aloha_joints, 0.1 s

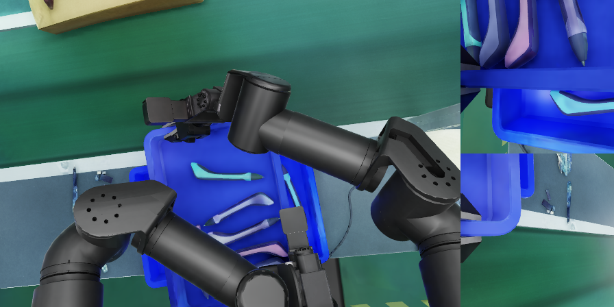R joints -56 -8 77 -70 -28 32 40, 425 174 114, -9 69 -71, 100 6 -7, 17. L joints -65 7 -116 -127 161 -40 77, 73 -75 116, -26 2 -97, 6 -100 -4, 17. Camera 320 -30 861, 5 10 -99, -12 -99 -10
[-1.127, 0.121, -2.022, -2.217, 2.803, -0.690, 1.340, 0.16, -0.985, -0.132, 1.341, -1.217, -0.492, 0.559, 0.706, 0.16]

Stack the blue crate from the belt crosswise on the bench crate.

[-1.127, 0.120, -2.022, -2.217, 2.803, -0.693, 1.341, 0.42, -0.985, -0.130, 1.341, -1.215, -0.491, 0.562, 0.707, 0.42]
